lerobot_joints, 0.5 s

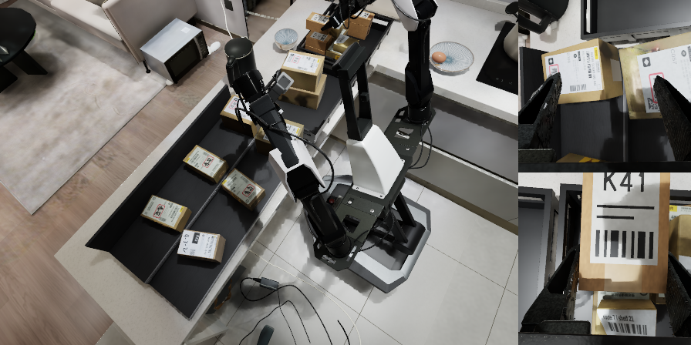R joints -19 90 -86 21 21 -11, 464 -406 165, 66 5 -75, 8 -100 0, 56. L joints -33 85 -112 55 -7 69, 366 149 278, 40 -59 -70, -88 -3 -48, 71. Camera -2 564 929, 33 -28 -90, -79 -60 -11
{"right_j1.pos": -19.4, "right_j2.pos": 90.4, "right_j3.pos": -85.5, "right_j4.pos": 20.5, "right_j5.pos": 21.3, "right_j6.pos": -11.1, "right_grip.pos": 55, "left_j1.pos": -33.2, "left_j2.pos": 85.2, "left_j3.pos": -111.8, "left_j4.pos": 54.6, "left_j5.pos": -7.3, "left_j6.pos": 69.2, "left_grip.pos": 70}

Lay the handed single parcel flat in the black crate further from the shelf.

{"right_j1.pos": -19.1, "right_j2.pos": 91.0, "right_j3.pos": -82.0, "right_j4.pos": 16.9, "right_j5.pos": 20.4, "right_j6.pos": -10.3, "right_grip.pos": 14, "left_j1.pos": -33.2, "left_j2.pos": 85.2, "left_j3.pos": -111.8, "left_j4.pos": 54.6, "left_j5.pos": -7.3, "left_j6.pos": 69.2, "left_grip.pos": 70}
